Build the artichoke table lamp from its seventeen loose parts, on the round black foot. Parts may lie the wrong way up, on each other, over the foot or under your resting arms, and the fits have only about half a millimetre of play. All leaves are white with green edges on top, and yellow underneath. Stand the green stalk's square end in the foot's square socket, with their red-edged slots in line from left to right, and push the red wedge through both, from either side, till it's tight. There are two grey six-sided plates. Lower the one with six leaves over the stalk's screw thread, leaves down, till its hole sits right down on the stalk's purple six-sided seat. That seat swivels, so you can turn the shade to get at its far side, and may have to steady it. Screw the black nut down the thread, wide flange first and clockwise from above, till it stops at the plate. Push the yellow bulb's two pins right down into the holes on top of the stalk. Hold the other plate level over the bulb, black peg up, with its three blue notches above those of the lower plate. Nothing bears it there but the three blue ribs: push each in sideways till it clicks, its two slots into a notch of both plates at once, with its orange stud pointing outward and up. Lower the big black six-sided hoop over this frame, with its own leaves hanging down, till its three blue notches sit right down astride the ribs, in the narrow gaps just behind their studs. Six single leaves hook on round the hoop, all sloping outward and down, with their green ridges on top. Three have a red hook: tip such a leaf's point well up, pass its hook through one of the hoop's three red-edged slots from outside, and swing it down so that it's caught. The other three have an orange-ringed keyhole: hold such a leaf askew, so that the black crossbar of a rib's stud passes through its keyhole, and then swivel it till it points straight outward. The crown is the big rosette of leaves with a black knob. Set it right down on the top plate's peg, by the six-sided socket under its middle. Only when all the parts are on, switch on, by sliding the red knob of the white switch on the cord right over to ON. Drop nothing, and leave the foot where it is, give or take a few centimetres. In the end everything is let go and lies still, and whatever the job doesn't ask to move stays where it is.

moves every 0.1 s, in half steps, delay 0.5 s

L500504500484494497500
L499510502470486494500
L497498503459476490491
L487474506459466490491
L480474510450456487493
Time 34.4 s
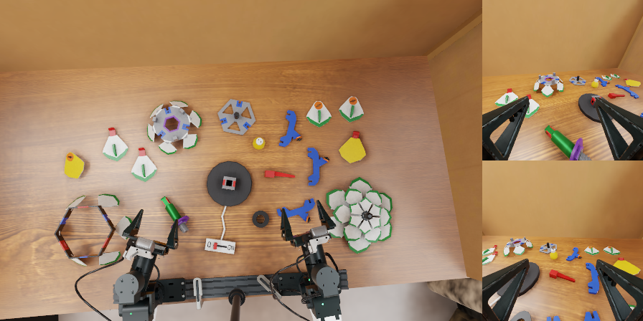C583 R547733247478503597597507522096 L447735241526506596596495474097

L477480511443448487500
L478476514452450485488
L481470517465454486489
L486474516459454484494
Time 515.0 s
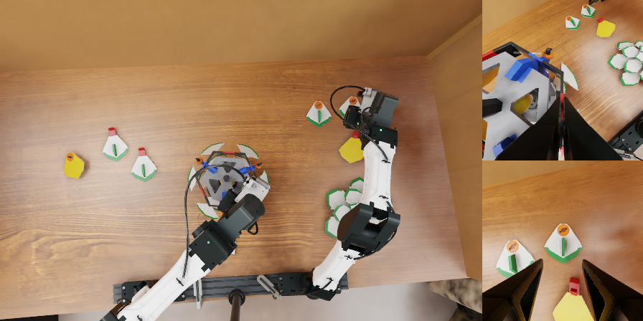C583 R599762322509587548598500481056 L510728255532582547583499445004

L480522504502494511497
L480522504502494511497
L480522504502494511497
L480522504502494511497
L480522504502494511497
L480522504502494511497
L480522504502494511497
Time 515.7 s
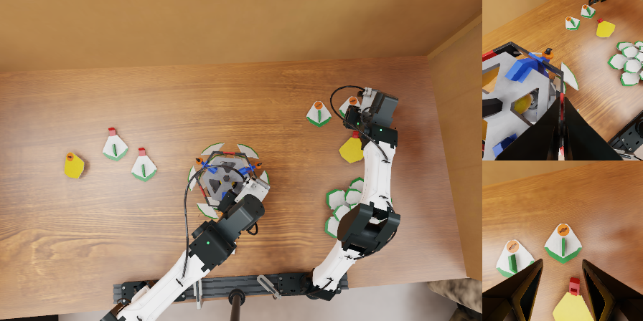C583 R599762322509587548598500481056 L510728255532582548583499445004

L482522504502494511497
L484520503501496509497
L489518502500498506497
L490518503500498506497
L490518503500498506497
L490518503498498506497
L490518503498498506497
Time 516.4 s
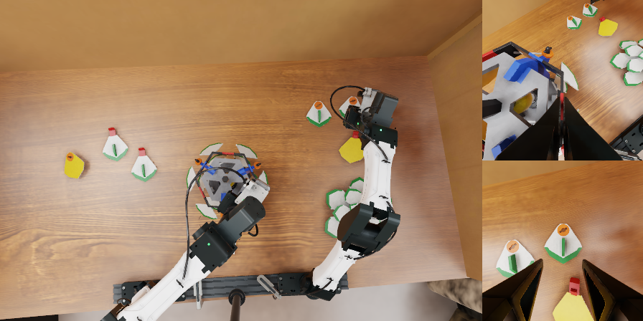C583 R599762322509587548598500481056 L509729255530582549584502445004

L490518503
L489516509500490506497
L487516512501482509497
L492516518501474509497
L494516523500468506497
L495512528498460506497
L494512530498458506497
L495512532499456504497
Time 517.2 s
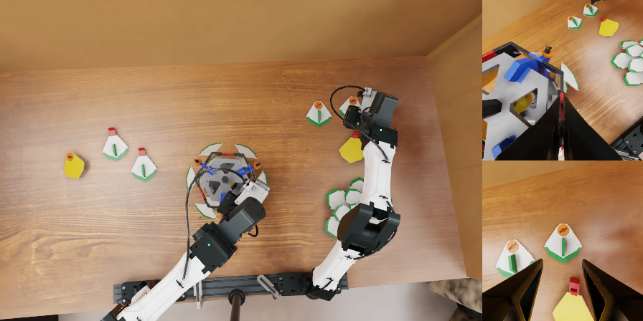C583 R599762322509587548598500481056 L509729255530581550584503446004

L493512532499456504497
L491512526499466504497
L491512525499466504497
L491512525499466504497
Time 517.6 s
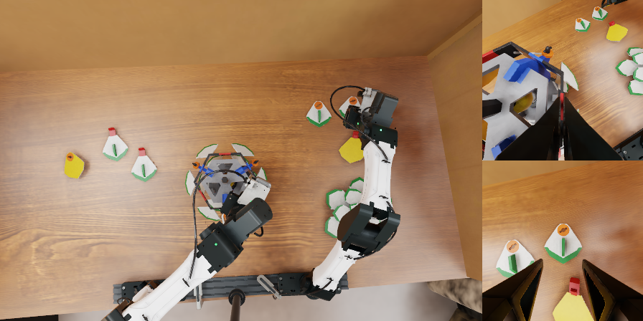C583 R599762322509587548598500481056 L510729257521581554591504458004

L491512526501464504497
L489512526501466504497
L489512519501474504497
L488514515501482504497
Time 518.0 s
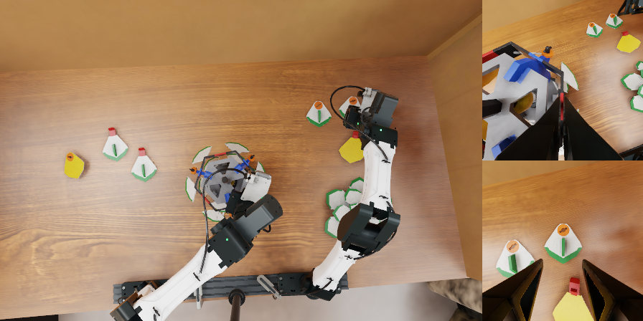C583 R599762322509587548598500481056 L511729259514582556596503471004

L487514512500486506497
L488514511498490506497
L490514511497492508497
L489514509497492508497
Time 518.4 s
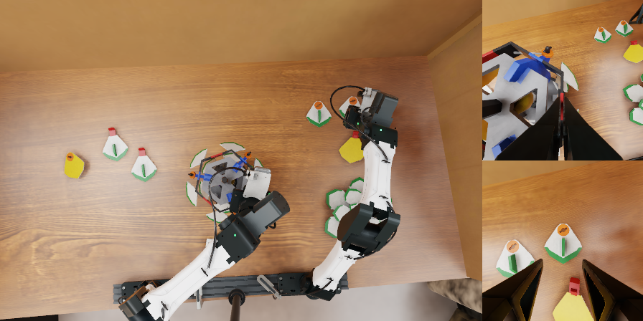C583 R599762322509587548598500481056 L511728262507582557599503484004

L489514509499492508497
L489514509499492508497
L489514509499492508497
L489514509497494508497
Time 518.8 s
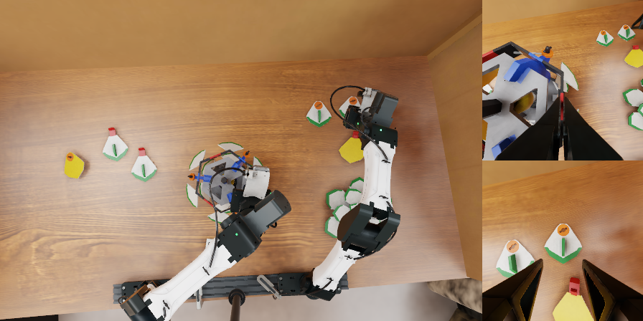C583 R599762322509587548598500481056 L511728262506581558599502487004

L489514509497494508497
L489514509497494508497
L490514509497494508497
L490514509497494508497
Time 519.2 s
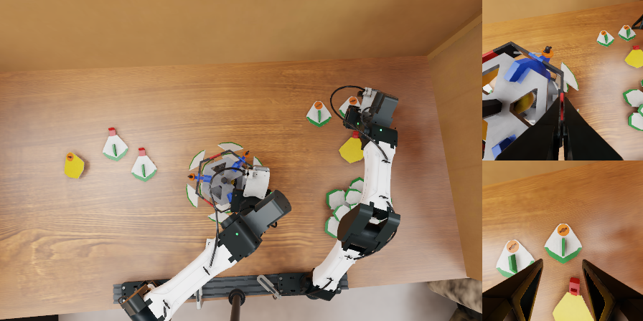C583 R599762322509587548598500481056 L511728262505581558599502488004

L489514509499494508497
L489514509499494508497
L489514509497494508497
L489514509497494508497
L489514509499494508497
L489514509499494508497
L489514509497494508497
L489514509497494508497
L489514509499494508497
L489514509499494508497
L489514509497494508497
L494508504499496504514
L499500497500500500507
hold
L496500499
L495490490
L493478483
L491448465
L489418454
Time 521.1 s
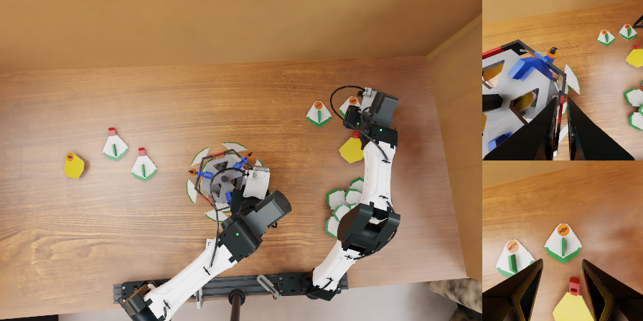C583 R599762322509587548598500481056 L511728262505582558599502488012

L461392465508494494500
L433374479516490491500
L393378497521486488500
L363398510523484493500
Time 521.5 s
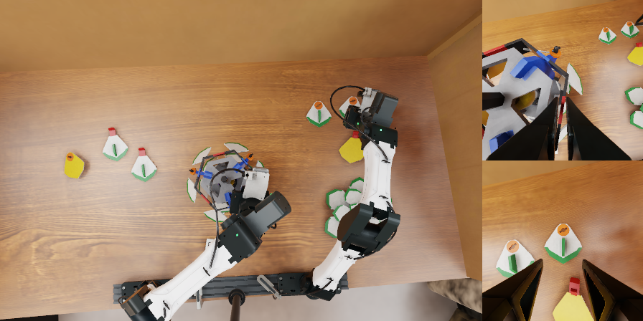C583 R599762322509587548598500481056 L510728260504583556599504488011

L362446524521484501514
L392494524513490506515
L397528523507494511508
L381536524509494510500
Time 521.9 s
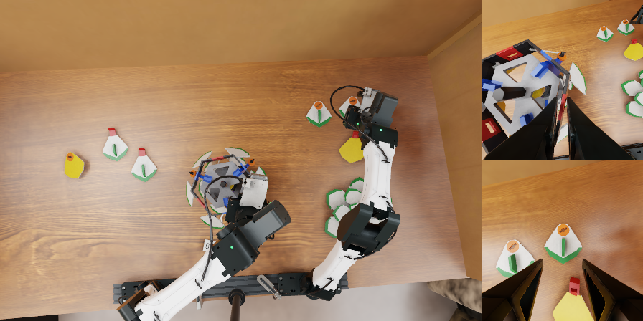C583 R599762322509587548598500481056 L506718255505583556599504486012

L392530518508496507515
L416524509504500506515
L420536512504502506508
L403552517504502506500
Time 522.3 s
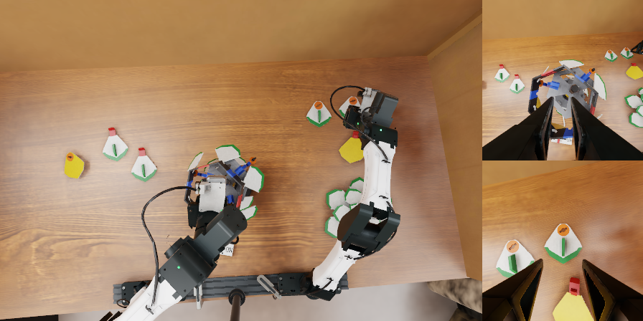C583 R599762322509587548598500481056 L483708258501574567600501498025

L389562514504500506500
L390566512505504504500
L418560510502508505516
L447552505499510504516
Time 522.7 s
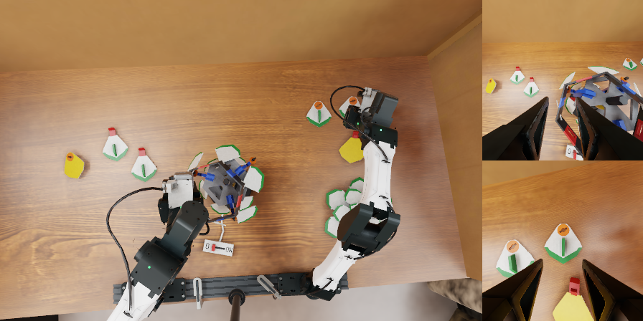C583 R599762322509587548598500481056 L467710262495569572600502504039

L445558511501510503507
L423570515504506499500
L413584512504506501505
L420588510502508501505
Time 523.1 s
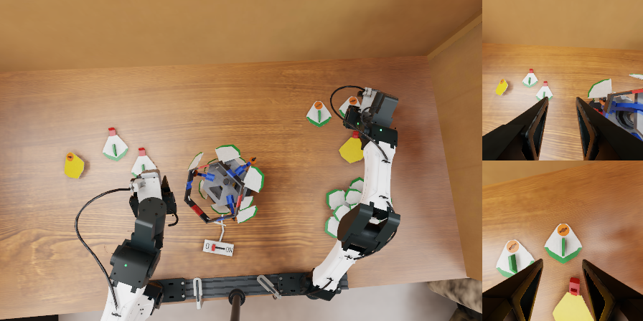C583 R599762322509587548598500481056 L446718265488563576599503513044

L428594511502510501500
L428606513501510498500
L433624511497510497500
L437632510497510497500
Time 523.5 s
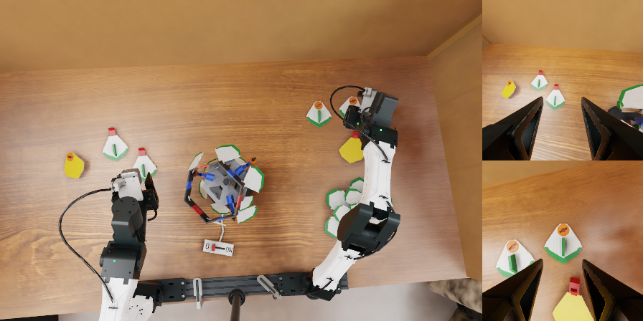C583 R599762322509587548598500481056 L431727268484559579598503517056

L448632509497510497500
L453634507496510494500
L469608515494510494500
L483584526494510492500
